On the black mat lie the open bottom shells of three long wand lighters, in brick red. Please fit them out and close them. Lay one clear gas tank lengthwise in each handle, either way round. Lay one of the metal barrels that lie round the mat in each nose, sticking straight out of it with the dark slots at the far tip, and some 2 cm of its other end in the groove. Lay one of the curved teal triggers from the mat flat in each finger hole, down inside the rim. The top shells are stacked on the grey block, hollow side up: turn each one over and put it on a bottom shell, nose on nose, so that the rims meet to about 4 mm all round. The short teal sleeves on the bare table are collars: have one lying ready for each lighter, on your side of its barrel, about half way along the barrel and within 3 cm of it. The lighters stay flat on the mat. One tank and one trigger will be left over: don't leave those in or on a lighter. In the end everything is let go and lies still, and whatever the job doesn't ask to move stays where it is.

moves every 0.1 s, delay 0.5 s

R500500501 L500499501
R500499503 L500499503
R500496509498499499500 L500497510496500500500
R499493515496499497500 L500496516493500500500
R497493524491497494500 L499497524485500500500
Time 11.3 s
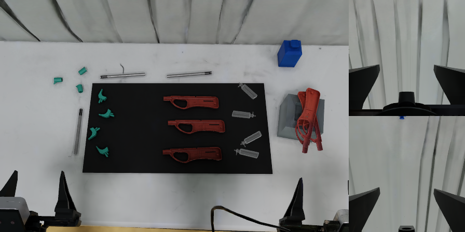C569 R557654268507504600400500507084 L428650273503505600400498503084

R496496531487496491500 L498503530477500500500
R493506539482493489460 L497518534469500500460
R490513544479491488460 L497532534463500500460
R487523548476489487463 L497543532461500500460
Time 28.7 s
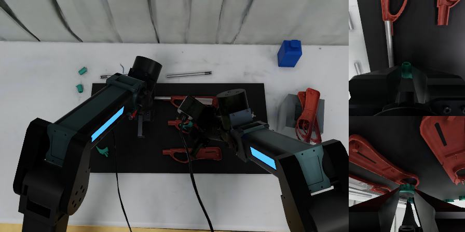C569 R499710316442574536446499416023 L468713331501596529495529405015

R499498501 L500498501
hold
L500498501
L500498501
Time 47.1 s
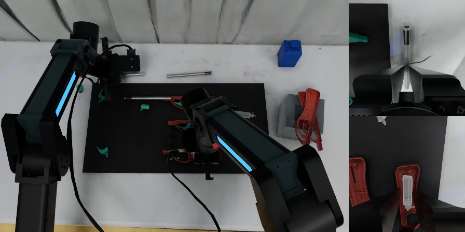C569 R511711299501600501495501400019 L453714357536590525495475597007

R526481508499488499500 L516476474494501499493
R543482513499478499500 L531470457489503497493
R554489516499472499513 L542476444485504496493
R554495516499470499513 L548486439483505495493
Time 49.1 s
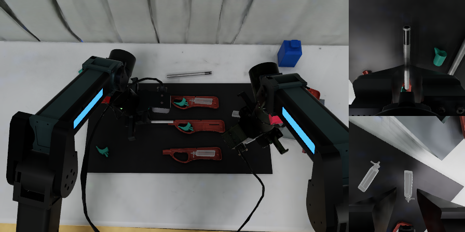C569 R542706311501600502547501412032 L473710319538592490503510599007

R500507500 L501504500
R501513500 L502509500500500499493
R501516500 L501510499
R501515501 L500510498
R500510502 L500506499
R500505502 L500504499
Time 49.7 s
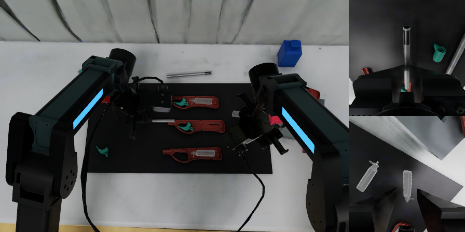C569 R542706311501600501547501412032 L474709320539591490503509600007

R500501502 L500503499
L500503499
L500503499
L500503499
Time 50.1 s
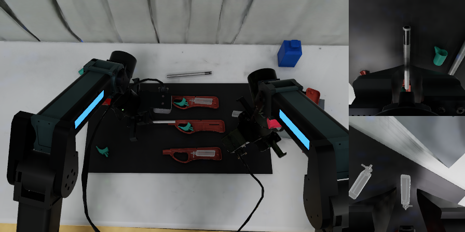C569 R542712310501600500547500412032 L474711320540591491503509600007

hold
hold
hold
hold
R500500500500500501474 L500500500500500500514
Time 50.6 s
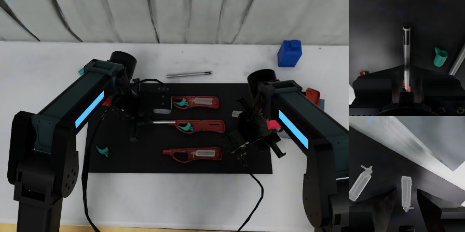C569 R542712310501600501547501412032 L474712320540591490503509600007

R500500500500500501474 L500500500500500500509
R500500500500500500487 L500500500500500500506
R499500500500500500494
R500500500500500500494
R500500500500500500494
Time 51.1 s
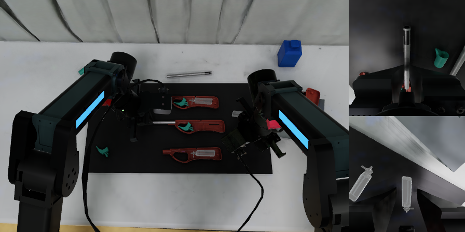C569 R542712310501600501547501412025 L474712319540591490503509600008

R500499500 L500498500
R500497500 L500497500
R498490501 L499490501
R496483501 L498483503
R478478507500512500490 L483475514502494500500
R463477512501523500490 L468471525504487499500
R452486512500529501490 L451477537506478499518
R453495509498531501490 L445485542507474499518
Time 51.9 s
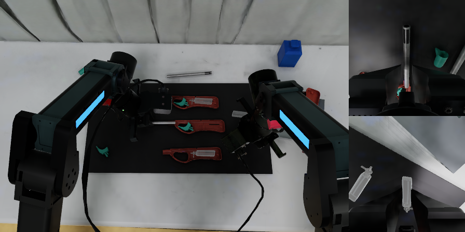C569 R542712310500600501547501412013 L474712320540591490503510600017

R458502509498530500490 L443493545507472500510
R461505509498528500490 L442496546508472500500
R475508506499520500490 L441502546508473500500
R488509502499513500490 L440506545507473500500
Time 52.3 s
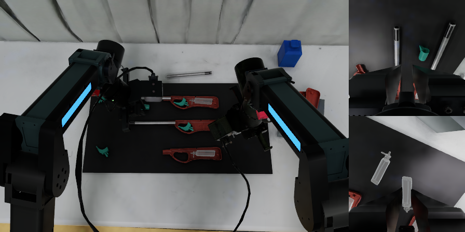C569 R532705314500600503533503406013 L467704326542591498492506600020

R497505502500507500490 L446509541507475501500
R499501502 L452512536506478501500
R499499502 L469513524504486501500
R499499502 L482512514502492501500
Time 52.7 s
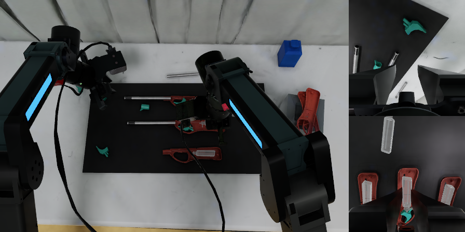C569 R515707318500600501498501400013 L443701346540589523455497589034

R499499502 L492506507501496501500
R499499502 L496501504
L497499503
L497499503
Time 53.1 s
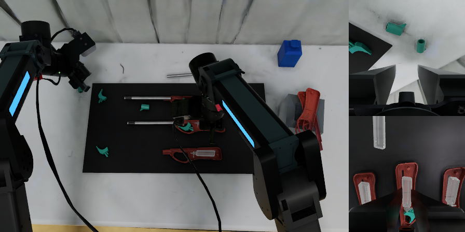C569 R514708318501600501493501400013 L427705358532587538434492575034

L497499502
L496499502
L497499502
L498499501
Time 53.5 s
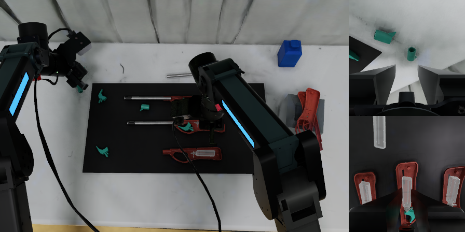C569 R514708318500600501492501400013 L425708360531587539431492572034

hold
hold
hold
hold
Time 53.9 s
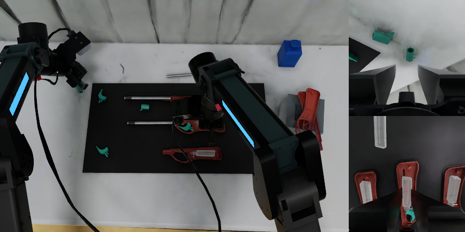C569 R514708318500600501492501400013 L424708360530587540431491572034

R501504500500500498490 L499506501
R502509500 L498512501
R502510499 L498517501
R501508499 L498519500
R501504499 L499513500
R501503499 L500507500
R501502499 L500503501
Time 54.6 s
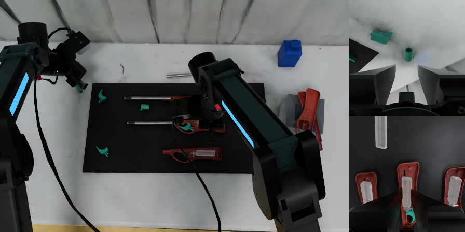C569 R514709318502600502492502400013 L424708361530586541431490571034

R501502499 L500503501
L500503500
L500504499
L500503499
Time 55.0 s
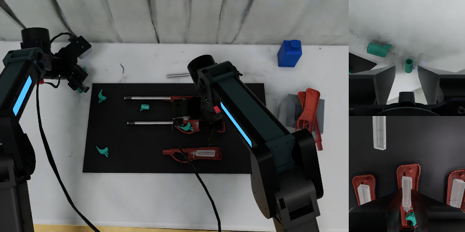C569 R514710318502600502492502400013 L423713361530587540430491571034

L500502499
hold
hold
hold
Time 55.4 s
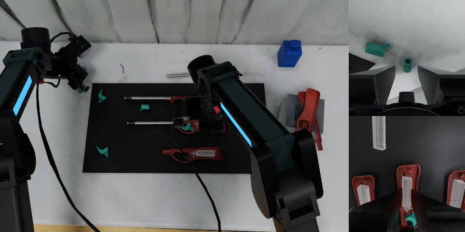C569 R514711318502600502492502400013 L423713361529587541430490571034

R500500500500500499514 L500500500500501500473
R500500500500500499507 L500500500500501500473
L501500500500500500486
L501500500500500499494
L501500500500500499493
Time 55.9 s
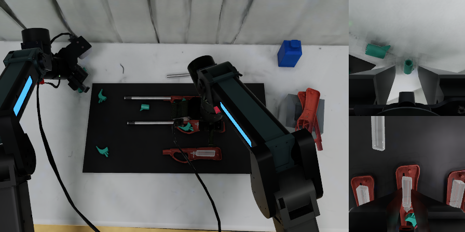C569 R514711318502600501492502400013 L423714361529587540430491571034

L501500500500500500493
hold
R500498500 L501498500
R500496500 L501496500
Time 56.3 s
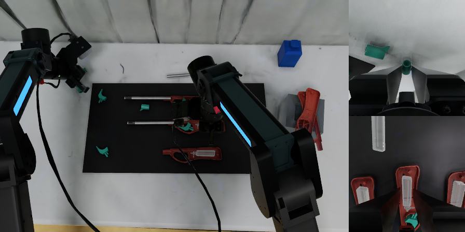C569 R514711318503600502492502400020 L423714361529587540431490571014

R502488500 L503489498
R503481500 L504482496
R518468502503513502528 L519475484501507500490
R533459505506527504528 L534474471501514500490
R546461507508541506515 L548480461501522500490
